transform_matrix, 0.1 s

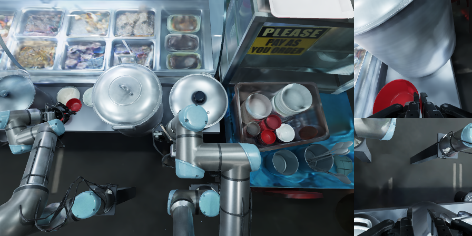R 269 -87 455, 0 31 -95, 0 95 31, 26. L 469 434 222, 36 -55 -75, -90 -1 -43, 6. Camera 112 -132 1242, 30 -1 -95, -1 -100 0
right matrix: -1.000 -0.003 0.000 0.269 -0.003 0.950 0.312 -0.087 -0.001 0.312 -0.950 0.455; gripper: 0.026
left matrix: -0.228 -0.905 0.360 0.469 -0.834 -0.010 -0.552 0.434 0.503 -0.426 -0.752 0.222; gripper: 0.006

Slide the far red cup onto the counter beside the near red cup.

right matrix: -1.000 -0.004 0.000 0.269 -0.004 0.950 0.312 -0.087 -0.002 0.312 -0.950 0.455
left matrix: -0.150 -0.934 0.324 0.469 -0.833 -0.057 -0.550 0.478 0.533 -0.352 -0.770 0.114; gripper: 0.000
